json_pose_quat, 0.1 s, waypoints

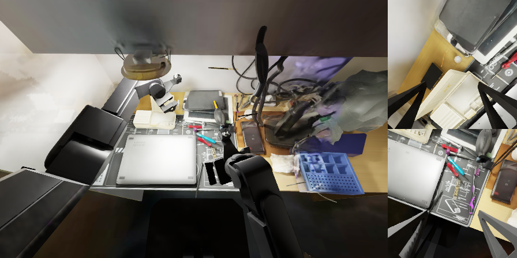R 360 -71 130, 40 15 -90, 33 -94 -1, 99. L 657 147 83, 28 -17 -95, -81 -57 -13, 100. Base. Camera 219 26 594, 50 0 -87, 0 -100 1
{"right": {"position": [0.360, -0.071, 0.130], "rotation": [0.042, -0.962, -0.164, -0.216], "gripper": 0.099}, "left": {"position": [0.657, 0.147, 0.083], "rotation": [0.012, 0.871, -0.462, 0.165], "gripper": 0.100}, "base": [0.000, 0.000, 0.000]}

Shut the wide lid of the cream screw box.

{"right": {"position": [0.360, -0.070, 0.130], "rotation": [0.039, -0.964, -0.162, -0.208]}, "left": {"position": [0.617, 0.147, 0.093], "rotation": [0.014, 0.867, -0.453, 0.205], "gripper": 0.099}}
